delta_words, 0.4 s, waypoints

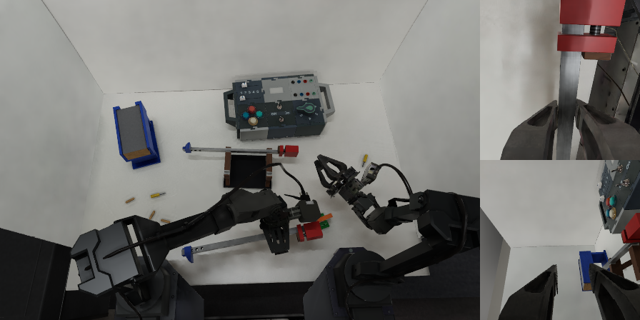R 220 792 332, -62 0 79, -2 100 -1, 31. L 90 833 137, 16 98 -15, 14 -17 -98, 15. Camera 1017, -1 92 39, 100 1 0

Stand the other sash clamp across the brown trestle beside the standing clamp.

R tipaway 0 open 1 L left 11 up 39 away 30 tipnear 9 ccw 10 tipright 11 close 15
